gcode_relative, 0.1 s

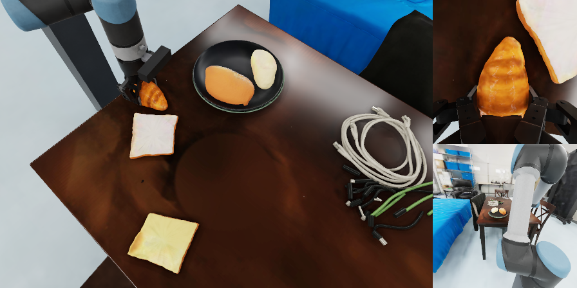R 615 -67 22, 0 -1 -100, 20 -98 1, 59. Camera 1078 -294 652, -30 33 -89, 75 67 0

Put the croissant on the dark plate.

G91 G1 X1.9 Y5.6 Z15.0 A0.1 B0.0 C0.2 S18.8
